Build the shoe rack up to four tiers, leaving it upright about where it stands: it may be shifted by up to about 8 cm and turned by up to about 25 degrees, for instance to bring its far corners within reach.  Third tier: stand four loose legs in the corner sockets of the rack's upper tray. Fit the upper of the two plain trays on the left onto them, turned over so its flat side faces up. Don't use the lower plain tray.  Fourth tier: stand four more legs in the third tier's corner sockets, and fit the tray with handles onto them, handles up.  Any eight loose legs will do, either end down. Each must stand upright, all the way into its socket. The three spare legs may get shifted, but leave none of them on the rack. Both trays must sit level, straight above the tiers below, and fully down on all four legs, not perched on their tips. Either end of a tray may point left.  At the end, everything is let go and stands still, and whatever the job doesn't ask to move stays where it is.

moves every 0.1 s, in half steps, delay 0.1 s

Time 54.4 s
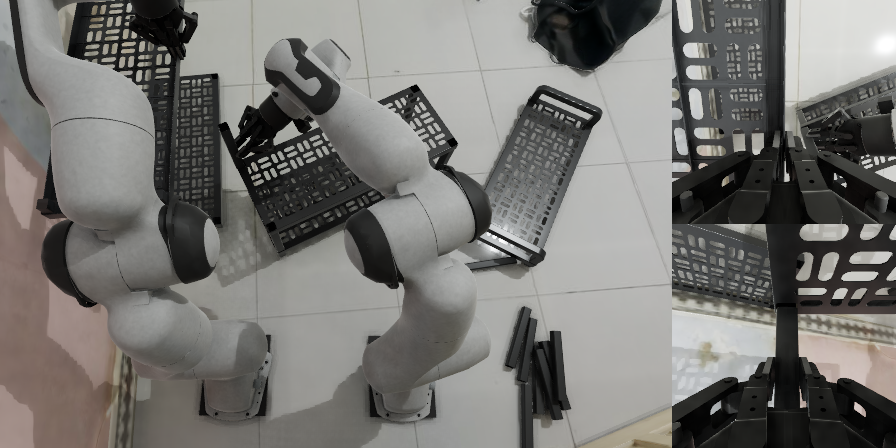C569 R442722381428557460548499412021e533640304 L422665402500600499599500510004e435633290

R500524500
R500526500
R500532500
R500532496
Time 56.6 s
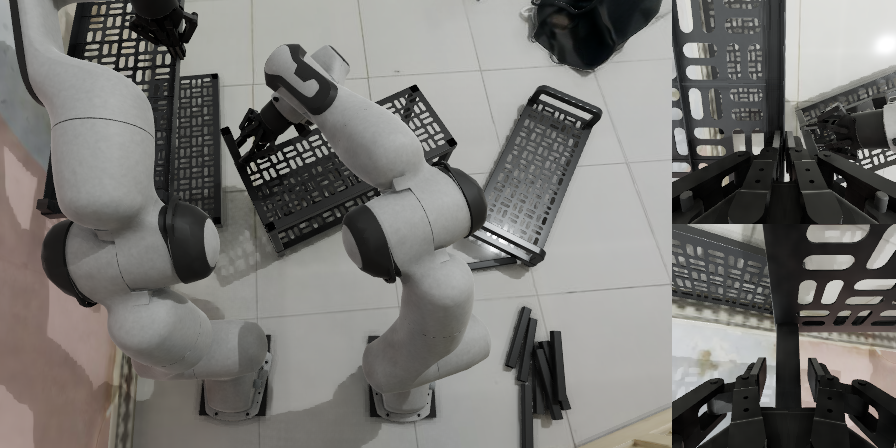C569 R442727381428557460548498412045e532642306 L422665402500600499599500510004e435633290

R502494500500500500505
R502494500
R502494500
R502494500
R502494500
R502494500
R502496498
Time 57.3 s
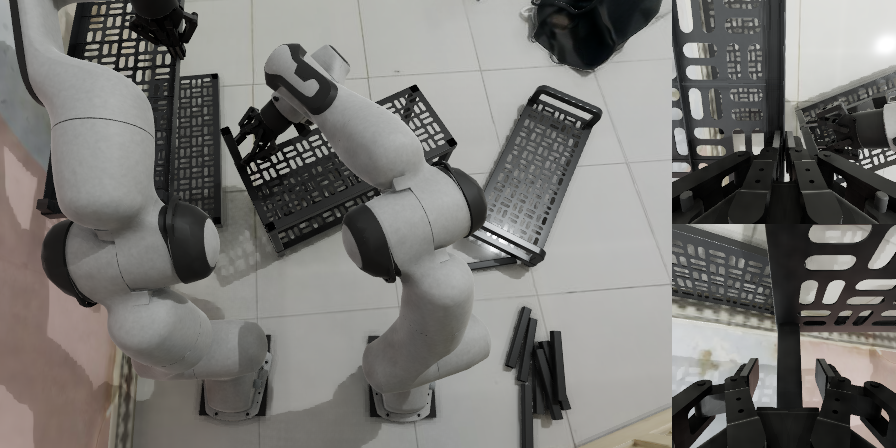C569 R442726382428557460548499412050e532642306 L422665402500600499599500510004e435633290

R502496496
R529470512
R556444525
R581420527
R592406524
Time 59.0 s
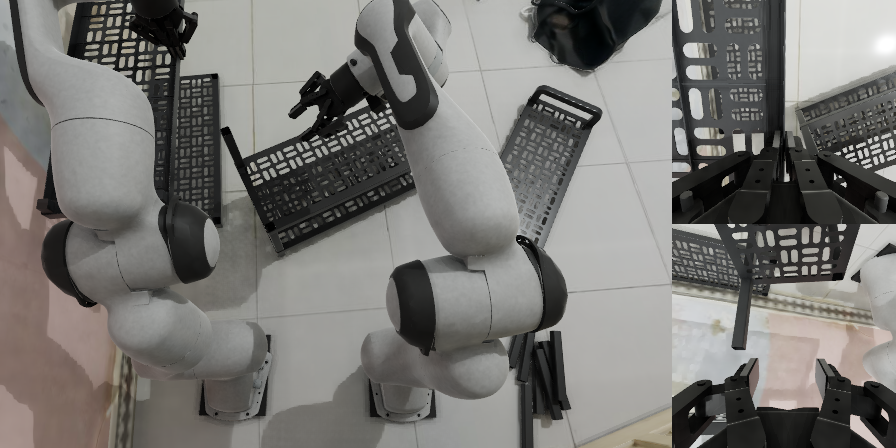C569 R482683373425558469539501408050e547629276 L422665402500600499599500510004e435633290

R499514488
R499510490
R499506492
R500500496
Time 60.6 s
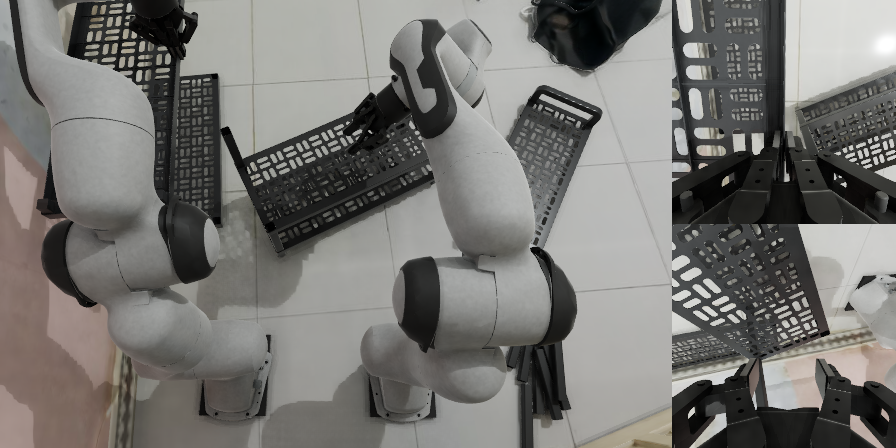C569 R517706376436573477503473404050e550629275 L422665402500600499599500510004e435633290

R731632481455568448500e515502515
R679604481466554459500e511502513
R713616452460564455500e515502515
R744626415452574448500e521504512
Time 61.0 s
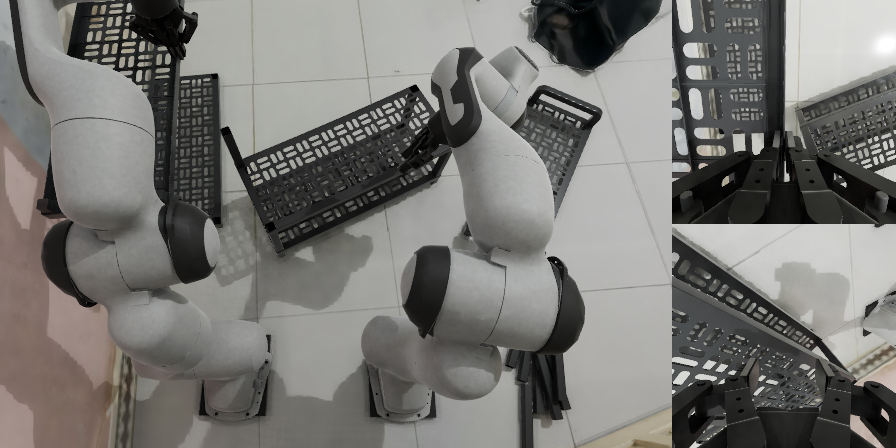C569 R549722371448583480467458416050e552629276 L422665402500600499599500510004e435633290

R687598430462556457500e517502513
R708604394458564455500e521504512
R719606357452572450500e525504510
R665582388463556461500e519504508
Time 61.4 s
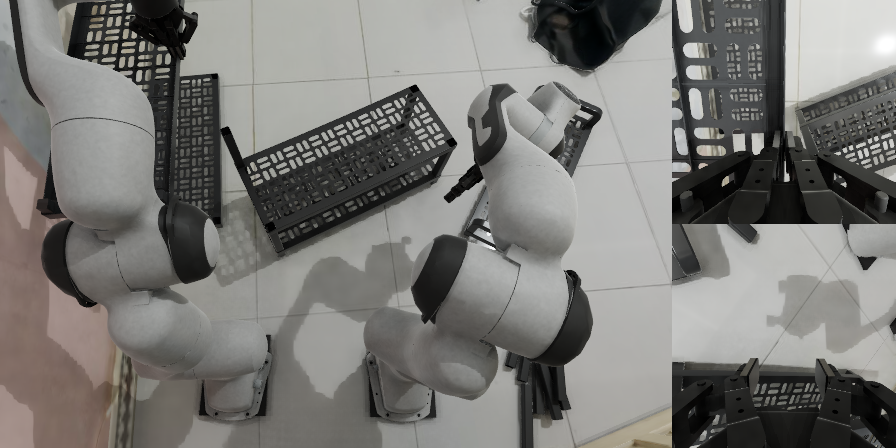C569 R584738354463589474430455445050e555629276 L422665402500600499599500510004e435633290

R668584354460560459500e525504506
R666584326456564453500e526504504
R671588287450570448500e532504499
R615566342465552465500e526504502
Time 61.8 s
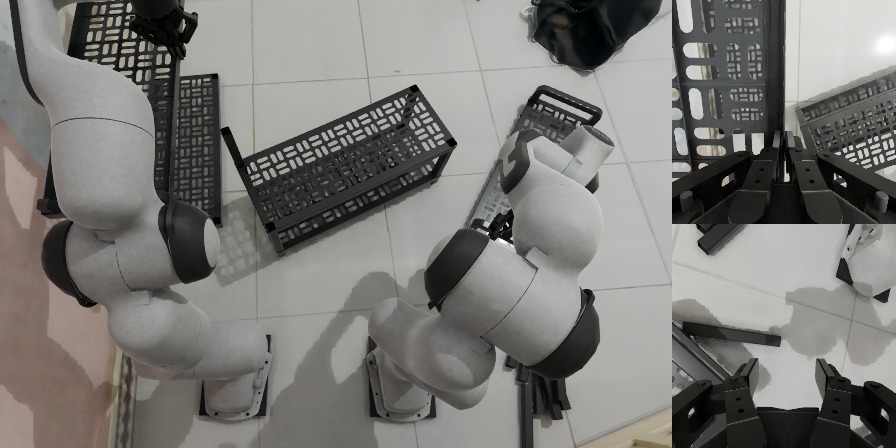C569 R612750327476590463407467482050e558629275 L422665402500600499599500510004e435633290

R597562337469550468500e526504502
R583556337467548467500e526504500
R576554323465546465500e528504496
R558552329469544468500e528504496
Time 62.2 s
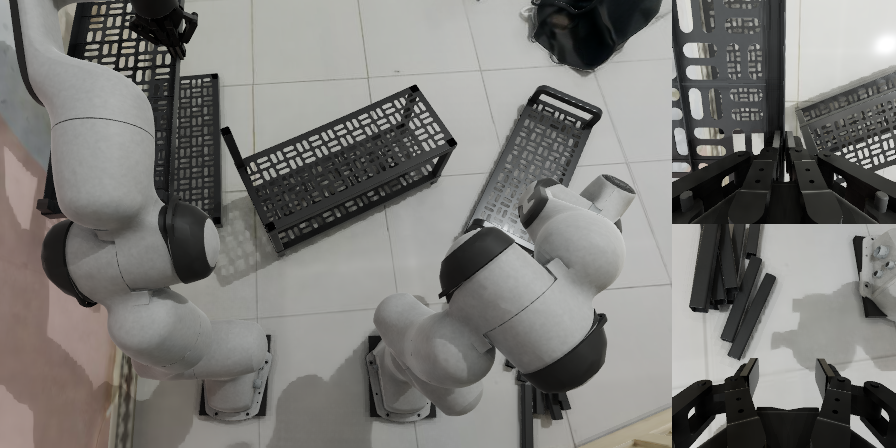C569 R627757299480586453402484512050e562630273 L422665402500600499599500510004e435633290

R538546354476536474500e526504496
R525538390482528479500e522504498
R514528433489518487500e518504501
R508518471493510493500e514504505
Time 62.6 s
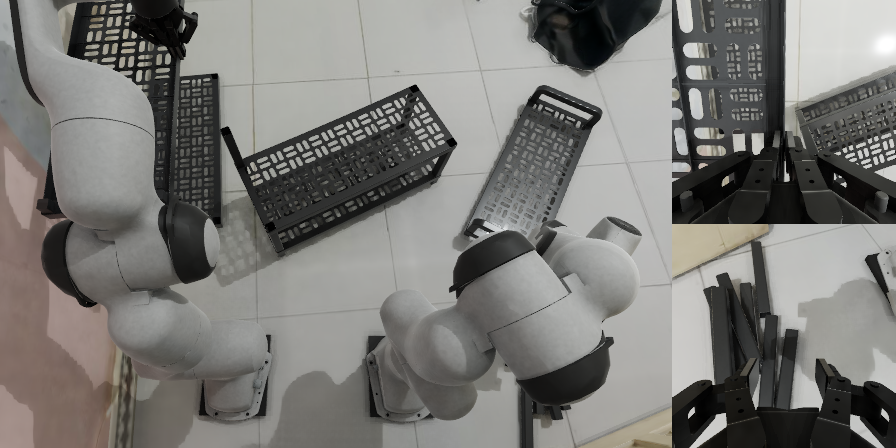C569 R631763277482582446405498530050e564630271 L422665402500600499599500510004e435633290

R506512498
R507510507
R507510509
R506510505
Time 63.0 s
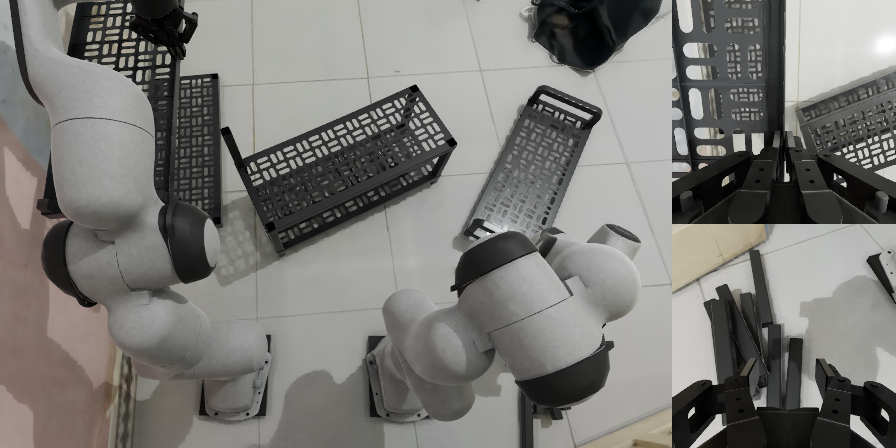C569 R631763277482582446405500532050e564630271 L422665402500600499599500510004e435633290

R506510505
R506510503
R506506503
R506504503
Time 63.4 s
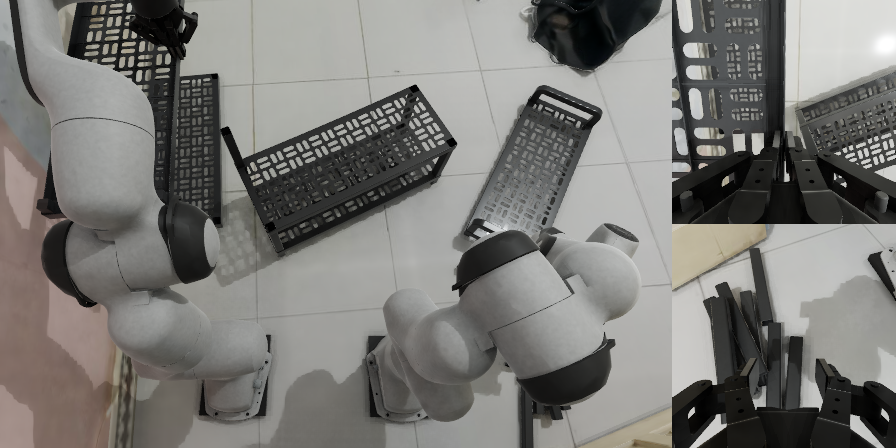C569 R631764277482582445405500531050e565630272 L422665402500600499599500510004e435633290

R506500503
R506498501
R504496502
hold
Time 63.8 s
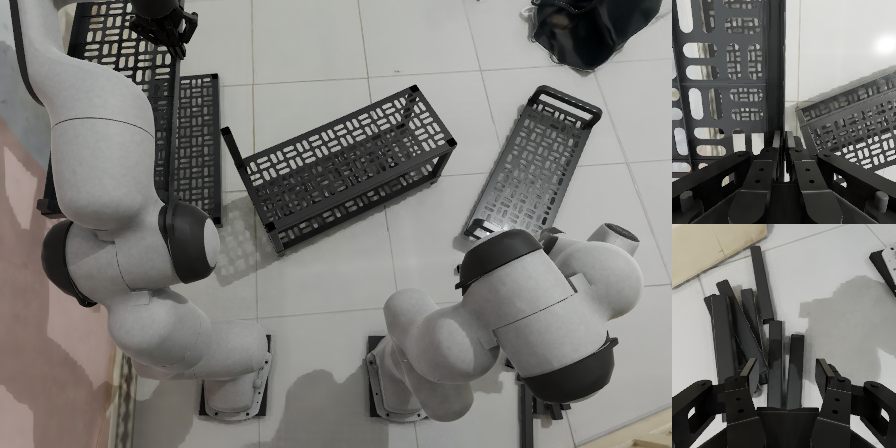C569 R632764277482582446405500531050e566630272 L422665402500600499599500510004e435633290

hold
hold
R496498498
R520506480500490502493
R543512460500480502493
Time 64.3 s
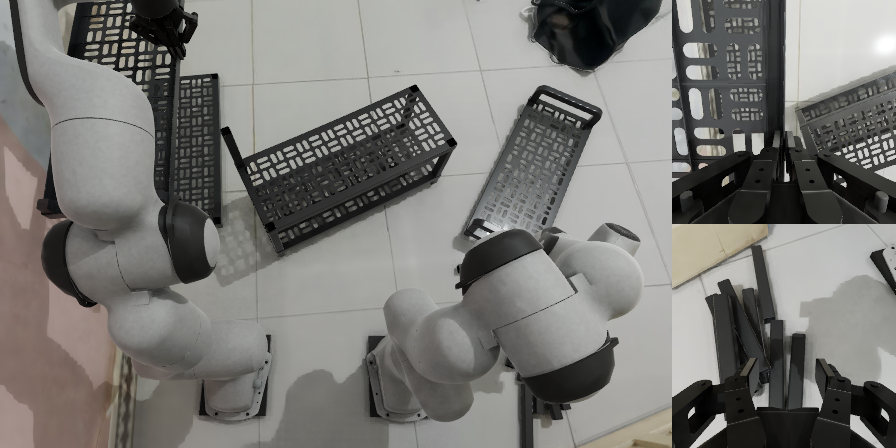C569 R633764277483582445405501531048e566630272 L422665402500600499599500510004e435633290

R554516453500476502494
R566522446502474502500
R572526444502472504500
R566524450502472504500
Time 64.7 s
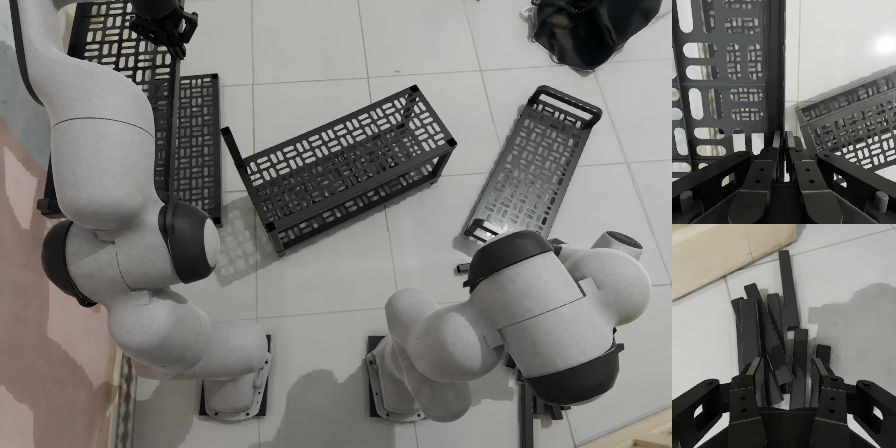C569 R642766269490581442402502519042e569631272 L422665402500600499599500510004e435633290

R548536454502478504500
R531542459504484504500
R517546464504490504500
R510536475502492504500
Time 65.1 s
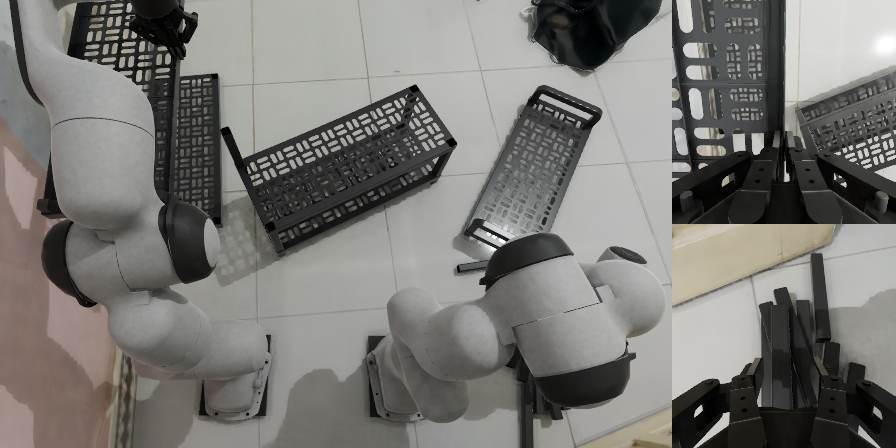C569 R648771263495581442401501511042e574633271 L422665402500600499599500510004e435633290

R504532480502494504500
R503528484
R503524486
R503522486
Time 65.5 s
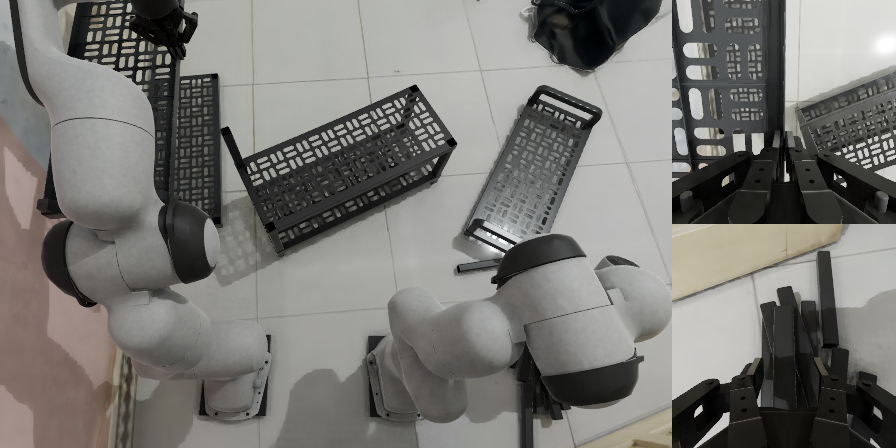C569 R648775260495581442400500509042e578634271 L422665402500600499599500510004e435633290

R501520486
R501520488
R501520488
R501520488
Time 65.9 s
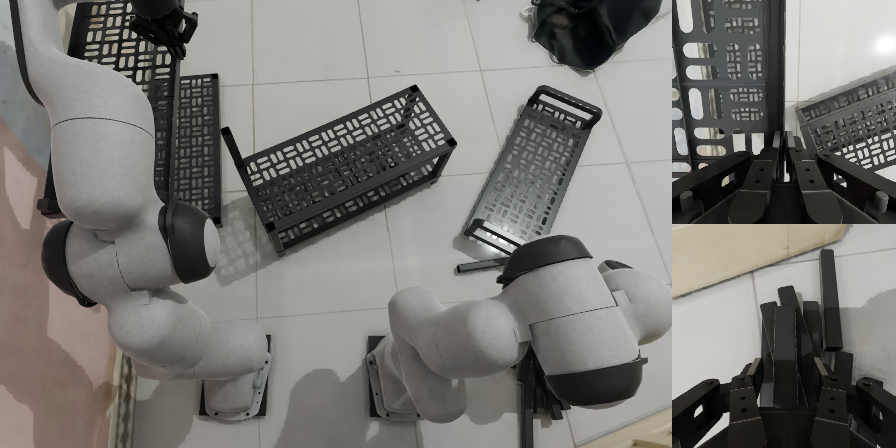C569 R648777258494581442400499508042e580635271 L422665402500600499599500510004e435633290

R499516490
R500512494
R500508496
R500504498
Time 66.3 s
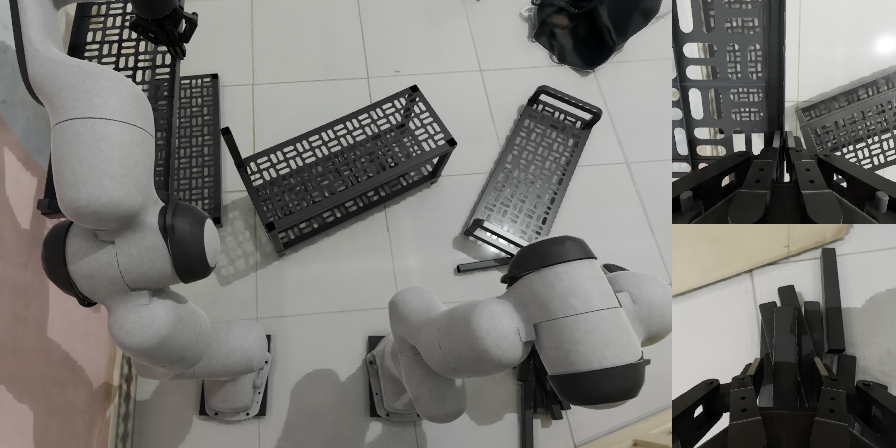C569 R648779257494581442400499508042e581635271 L422665402500600499599500510004e435633290

R502504498504500498460
R502504498504500498460
R500502498502500498461
R496502498500500500470
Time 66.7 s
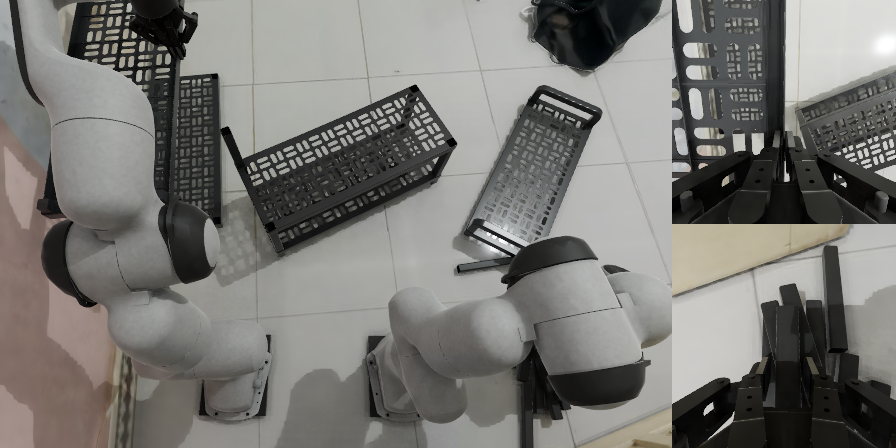C569 R649779257495582443400500508022e581635271 L422665402500600499599500510004e435633290

R494502500500500500478
R494502502500500500479
R494502502500500500479
R494502502
R494502502
R494502502
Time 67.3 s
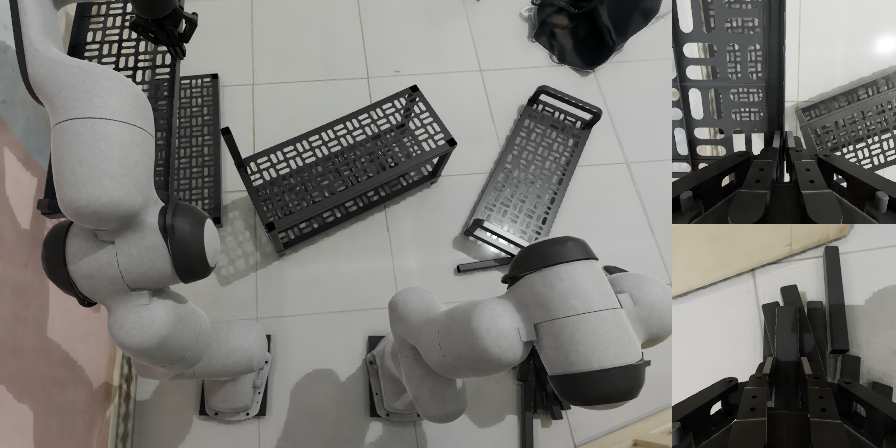C569 R649779257495582442400500508021e581635271 L422665402500600499599500510004e435633290

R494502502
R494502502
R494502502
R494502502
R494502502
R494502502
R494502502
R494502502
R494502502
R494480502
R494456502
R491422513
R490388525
